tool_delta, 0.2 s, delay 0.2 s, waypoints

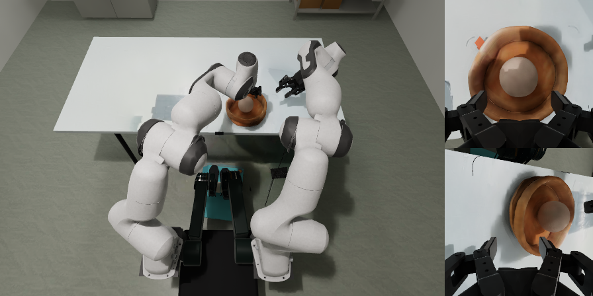R 306 935 845, -57 82 0, -82 -57 2, 58. L 115 920 810, 8 95 29, 99 -4 -14, 85. Camera 1088, -1 87 48, 100 1 0

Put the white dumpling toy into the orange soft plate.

done
